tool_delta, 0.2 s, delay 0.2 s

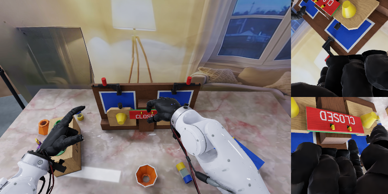R 18 482 390, -76 65 4, -6 -2 -100, 28, tips -17 -132 179, -14 -172 183, -18 -134 104, -4 -136 98, 14 -135 95. L -204 464 313, 96 -10 27, -27 1 96, 94, tips -46 91 195, -37 213 188, 1 131 108, 14 131 99, 30 132 94. Camera 723, 0 70 71, 100 0 0

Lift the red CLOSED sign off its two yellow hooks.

R474464524497521495497t501499499i501501499 L484511474494503501500
